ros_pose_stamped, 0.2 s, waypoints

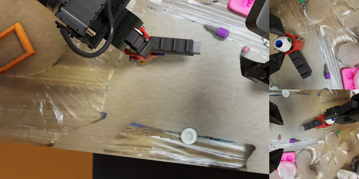R 283 -211 174, 24 52 -82, 91 -42 0, 55. L 304 0 122, 0 4 -100, -59 -81 -3, 39. Camera 146 -210 901, 8 25 -96, 2 -97 -25
right_pose: {position: {x: 0.2828, y: -0.2109, z: 0.1745}, orientation: {x: -0.802, y: -0.515, z: -0.255, w: 0.162}}
right_gripper: {position: 0.0548}
left_pose: {position: {x: 0.3038, y: 0.0000, z: 0.1222}, orientation: {x: -0.951, y: 0.309, z: 0.005, w: 0.018}}
left_gripper: {position: 0.0389}

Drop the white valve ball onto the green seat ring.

right_pose: {position: {x: 0.2828, y: -0.2107, z: 0.1746}, orientation: {x: -0.802, y: -0.515, z: -0.255, w: 0.162}}
right_gripper: {position: 0.0549}
left_pose: {position: {x: 0.3030, y: 0.0009, z: 0.1154}, orientation: {x: -0.950, y: 0.310, z: 0.007, w: 0.019}}
left_gripper: {position: 0.0000}
